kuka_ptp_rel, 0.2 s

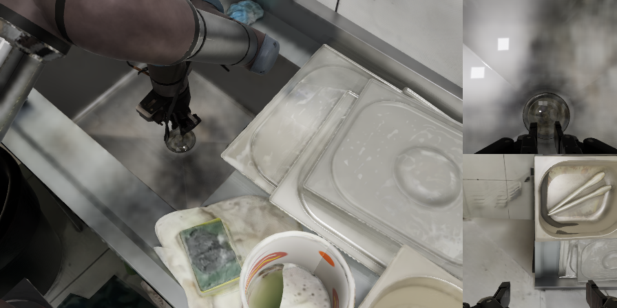R joints 45 -127 111 -94 -71 -41, 370 -344 415, 46 0 -89, -1 100 0, 88. L joints 98 -24 72 42 -269 188, 529 497 -215, 2 -1 -100, -2 100 -1, 22. Camera 154 -5 758, 36 32 -88, 66 -75 0

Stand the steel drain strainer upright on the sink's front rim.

L: PTP_REL {A1 -0.09, A2 -0.01, A3 -0.09, A4 0.15, A5 -0.06, A6 -0.30}
L: GRIP(22.3)
